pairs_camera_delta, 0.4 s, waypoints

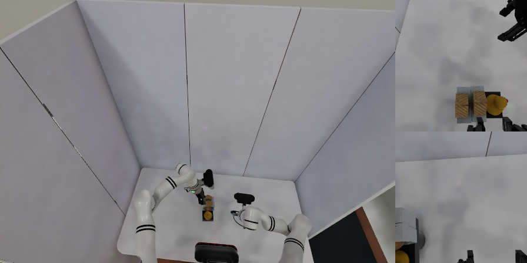R 239 467 1134, 6 31 95, 99 12 -10, 61. L 34 389 1132, 28 64 71, 1 74 -67, 31. Camera 1353, 1 -67 -74

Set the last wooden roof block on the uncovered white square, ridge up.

done
